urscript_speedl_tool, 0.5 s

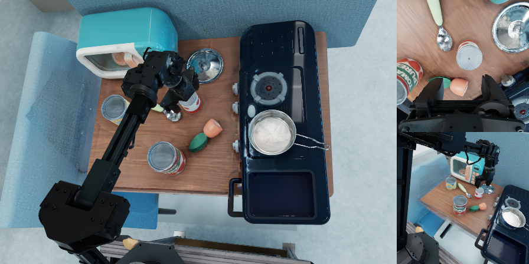R -169 626 251, -1 100 -1, 64 1 77, 51. Camera 747, -21 94 25, 98 21 0

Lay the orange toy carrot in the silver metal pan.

speedl(in_tool([-0.061, -0.017, 0.039, 0.03, 0.00, -1.61]), a=5)
rq_move(0)
